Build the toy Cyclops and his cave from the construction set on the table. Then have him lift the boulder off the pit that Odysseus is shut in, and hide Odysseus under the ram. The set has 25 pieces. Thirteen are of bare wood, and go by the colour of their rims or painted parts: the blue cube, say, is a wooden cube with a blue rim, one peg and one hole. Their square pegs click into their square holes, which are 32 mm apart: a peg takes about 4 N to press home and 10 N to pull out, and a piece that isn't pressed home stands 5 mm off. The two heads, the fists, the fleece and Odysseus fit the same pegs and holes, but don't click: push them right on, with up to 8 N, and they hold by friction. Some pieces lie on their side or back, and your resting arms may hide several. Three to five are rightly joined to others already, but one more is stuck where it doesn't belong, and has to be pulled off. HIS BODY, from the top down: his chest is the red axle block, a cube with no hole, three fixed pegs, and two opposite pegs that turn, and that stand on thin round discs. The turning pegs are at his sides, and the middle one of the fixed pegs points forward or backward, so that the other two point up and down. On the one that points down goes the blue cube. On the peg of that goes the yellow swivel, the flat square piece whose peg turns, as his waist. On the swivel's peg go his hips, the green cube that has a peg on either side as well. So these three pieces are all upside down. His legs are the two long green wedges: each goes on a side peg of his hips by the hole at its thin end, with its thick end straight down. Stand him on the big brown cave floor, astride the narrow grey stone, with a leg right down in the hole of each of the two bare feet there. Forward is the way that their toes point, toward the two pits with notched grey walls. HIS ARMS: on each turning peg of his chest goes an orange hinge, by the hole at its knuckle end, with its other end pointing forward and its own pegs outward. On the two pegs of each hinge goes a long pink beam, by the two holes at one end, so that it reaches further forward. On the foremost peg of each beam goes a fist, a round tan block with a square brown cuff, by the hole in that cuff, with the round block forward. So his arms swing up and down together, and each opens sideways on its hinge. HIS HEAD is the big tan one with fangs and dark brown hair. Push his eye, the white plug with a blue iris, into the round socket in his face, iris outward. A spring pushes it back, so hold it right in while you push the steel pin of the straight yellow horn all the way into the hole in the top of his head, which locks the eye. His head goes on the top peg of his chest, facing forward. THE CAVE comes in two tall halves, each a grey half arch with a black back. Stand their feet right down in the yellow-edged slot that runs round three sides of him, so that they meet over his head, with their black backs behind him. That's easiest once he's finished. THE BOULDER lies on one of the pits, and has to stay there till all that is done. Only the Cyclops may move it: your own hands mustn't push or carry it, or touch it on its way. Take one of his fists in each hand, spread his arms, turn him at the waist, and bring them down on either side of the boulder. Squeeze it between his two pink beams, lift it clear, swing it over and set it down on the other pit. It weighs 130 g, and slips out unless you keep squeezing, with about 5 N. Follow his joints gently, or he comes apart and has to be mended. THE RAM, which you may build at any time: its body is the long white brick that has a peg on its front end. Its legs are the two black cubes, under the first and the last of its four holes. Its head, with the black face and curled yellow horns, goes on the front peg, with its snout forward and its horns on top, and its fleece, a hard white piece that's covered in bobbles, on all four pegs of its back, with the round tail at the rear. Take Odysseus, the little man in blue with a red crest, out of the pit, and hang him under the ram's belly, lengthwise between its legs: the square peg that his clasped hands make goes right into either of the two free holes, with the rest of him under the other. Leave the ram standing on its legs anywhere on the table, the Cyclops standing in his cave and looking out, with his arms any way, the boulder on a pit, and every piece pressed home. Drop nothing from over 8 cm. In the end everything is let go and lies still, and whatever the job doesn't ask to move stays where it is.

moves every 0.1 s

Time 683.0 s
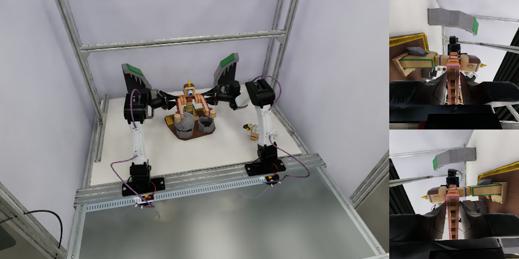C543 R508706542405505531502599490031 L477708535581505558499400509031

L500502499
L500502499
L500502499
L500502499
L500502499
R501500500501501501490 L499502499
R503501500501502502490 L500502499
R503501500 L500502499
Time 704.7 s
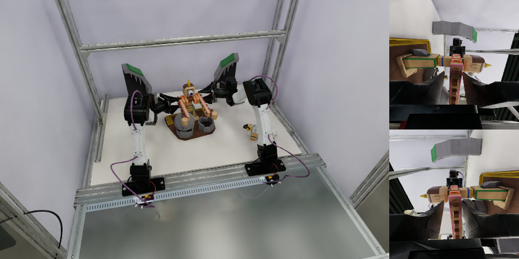C543 R504705543402503517503600497046 L478710533569505572501400506047

R501505502 L498493501
R501507502 L498492502503500499500
R502507502 L498492502503500499500
R502507502 L498492502503500499500
R502507502 L498492502503500499500
R502507502 L498492502503500499500
R502507502 L498492502503500499500
R501507502 L498492501503500499500
R501507502 L498492501503500499500
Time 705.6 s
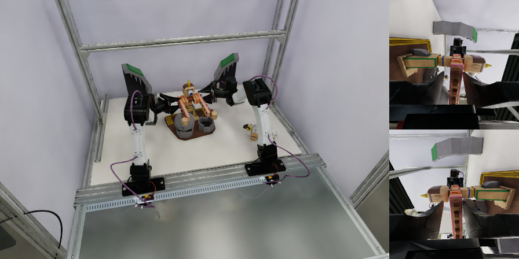C543 R504704543401503516502600497048 L478710533569506572501400507049

R501507502 L499492501
R502507503 L499492501
R502507503 L499492501
R501507503 L498492502
R501507502 L498492502
R501507502 L499492501
R501507503 L499492501
R501506503 L499492501
R511508502 L489491495
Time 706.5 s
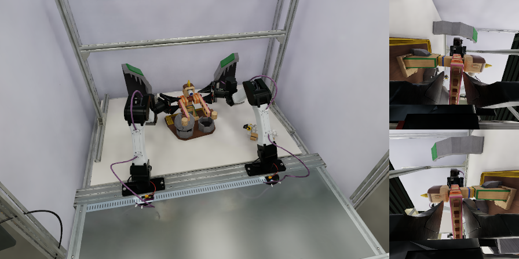C543 R504704542401502515502600497048 L478710533569506572501400507049

R521509502 L480489489
R527510500500501499500 L474487485503499501500
R533512499500502498500 L468485484503497502500
R533513498502504496500 L467484491506494505500
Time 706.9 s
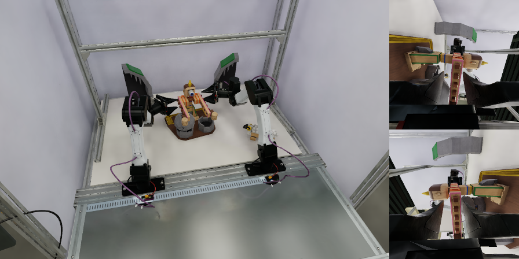C543 R510706543401502515502600497048 L472710529568507573501400508049

R530510495505504495500 L469483498508492508500
R527504495510504494507 L470482505510489513500
R526500495514505492507 L468483511510486516500
R526500496517506490506 L463484515510482519500
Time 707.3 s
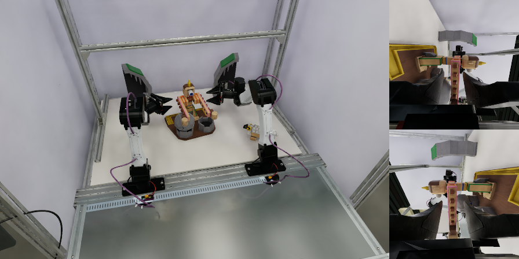C543 R517706543402504518505600506055 L465708530561510579511401504049

R527503496517506489500 L460485517510480520500
R527507497518507488500 L457485518509480522500
R527511497518508487500 L455483518509480523500
R528513497518508486500 L453481516509480525500
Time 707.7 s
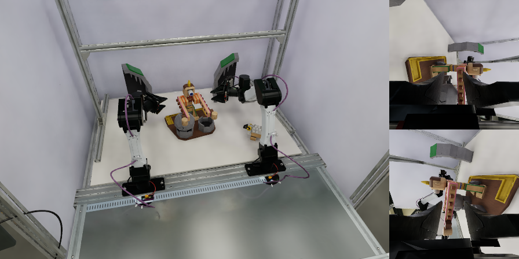C543 R523704543403507522512597522055 L456709532547517586527404504049

R528513498518509486500 L452479514508481526500
R528512499519509486500 L452478511507481526500
R529512499519509486500 L451478509506482526500
R529513499519509485500 L451479507505482527500
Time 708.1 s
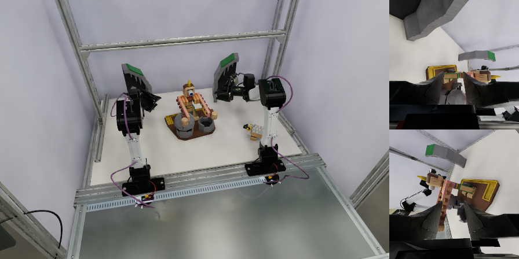C543 R530705543405511530524588541055 L444708535527525593550414508049

R529513498519509485500 L452480505504483527500
R529513498519510485500 L458482508503484528500
R529513498519509485500 L464482511503485528500
R530513498519509485500 L472484517504486529500
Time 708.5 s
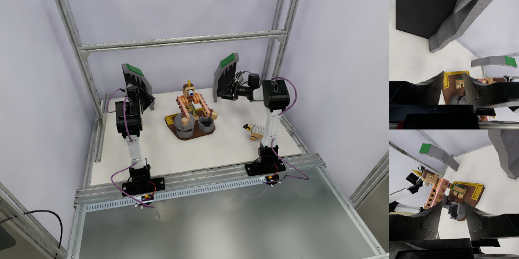C543 R536705543409514539535575556055 L434709535509532594568429517049

R530513499519509485500 L479485521504487529500
R530514498519510486500 L487487525504489529500
R530513498519509486500 L490491528503489529500
R530512499519509486500 L490495527502488529500
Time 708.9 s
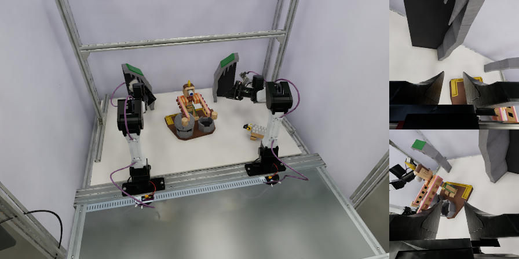C543 R543706543413515547545560566055 L433710541495533594583449522049

R530508501521509485500 L491495525501487529500
R530507500522509485500 L492491523501487529500
R530507500522509485500 L493488522502487528500
R530507500522509485500 L493487519501487528500
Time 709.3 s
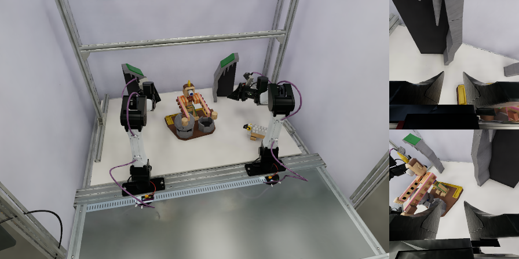C543 R550706543417513554555541573055 L434713547480533592592474529049

R530507500522510485500 L494487516501486527500
R529507500521509486500 L494486516501487525500
R527506500519509487500 L493484514502488521500
R524506501516508489500 L492483513503489517500
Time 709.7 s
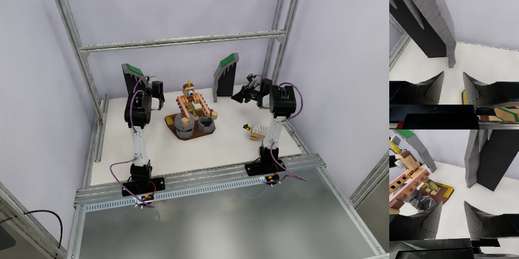C543 R557707543421510561562522576055 L436715550467532589593498536049

R521506500514507490500 L489483512504491512500
R518506499511506491500 L490482513505493508500
R517505498510506492500 L491482515506494506500
R517505497509507492500 L493482516507495504500
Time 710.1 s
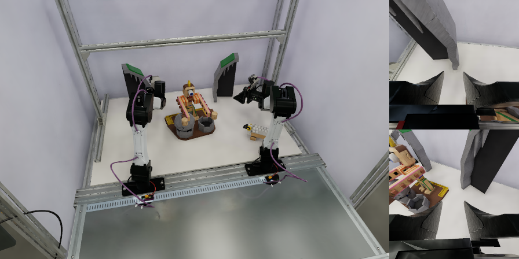C543 R560707544423508564564510576055 L434715552460530587592508539049

R517506496509507492500 L494483516507495504500
R514507497507506494500 L495482514507496503500
R512507498504505495500 L496480511507496501500
R510508498502505496500 L497478509508497500500
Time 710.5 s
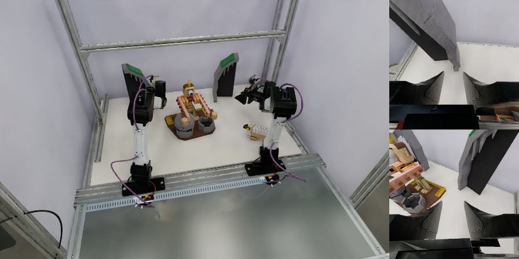C543 R561706544424505565565502576055 L433716554458530586591512540049

R509510497500505497500 L498478508508497500500
R508510497499505497500 L498479508508497500500
R508510497499505497500 L498479508508497499500
R508511497499505497500 L499480508508498499500
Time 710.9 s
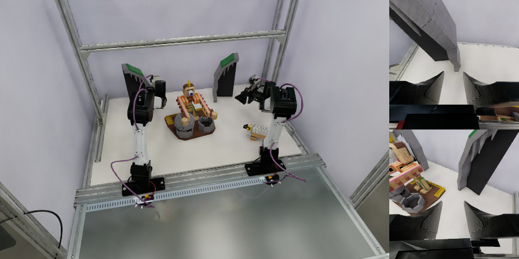C543 R562706544425505565566501576055 L433716554458530586591512541049

R508511496499505498500 L499480508508498499500
R508511496498505498500 L499480508508498499500
R508511496498505498500 L499480508508498499500
R508511496498504498500 L499480508508498499500
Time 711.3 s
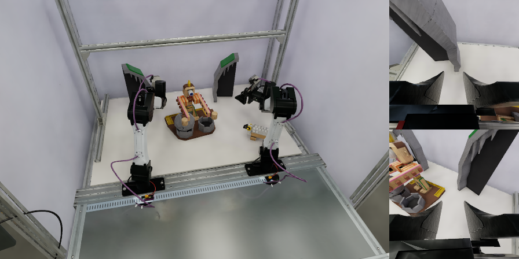C543 R562706544425505566566501575055 L433716554458530586591512541049

R508511496498504498500 L499480508508498499500
R508511496498504498500 L499481508508498499500
R508511497498505498500 L499485506506498499500
R508511497498505498500 L499492503503498499500
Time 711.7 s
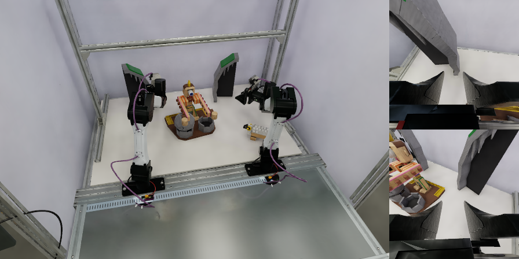C543 R562706544425505566566501575055 L433711556457525587590509542049

R507509497498504498500 L500497501
R506507498499504498500
R506507497499503498500
R505507497499503498500
